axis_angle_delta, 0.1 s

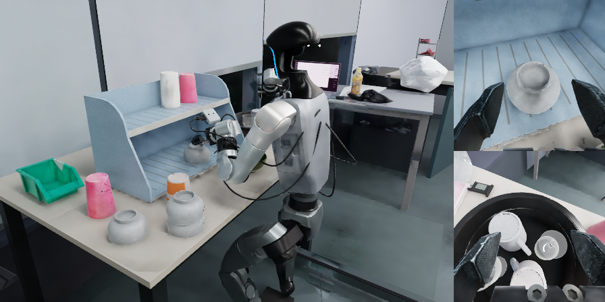R 295 -462 182, 31 -69 -66, -91 -41 1, 77. L 337 7 113, 85 -29 -45, -32 -95 0, 74. Camera -343 922 528, 49 -78 -37, -85 -53 0

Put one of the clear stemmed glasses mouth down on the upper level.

right position: -1.3 -0.9 -0.3; rotation: -0.31 -0.16 -0.94 2.5; gripper: 7.6
left position: 0.0 0.0 0.0; gripper: 7.4
